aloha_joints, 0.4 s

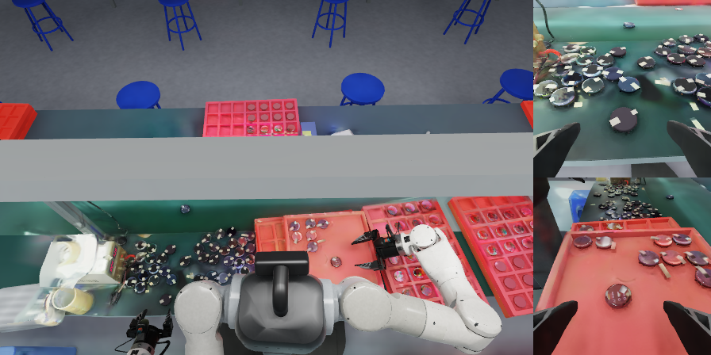R joints -156 -15 131 -100 41 -21 74, 230 -298 152, 0 82 -58, 100 0 0, 82. L joints 162 -96 -145 -110 -28 -8 -53, 45 439 84, 82 -1 -57, -1 -100 1, 82. Camera -170 23 1340, 53 1 -85, -1 -100 -2
[2.834, -1.672, -2.524, -1.915, -0.480, -0.145, -0.922, 0.99, -2.714, -0.263, 2.284, -1.743, 0.709, -0.365, 1.297, 1.00]

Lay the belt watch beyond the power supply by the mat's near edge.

done
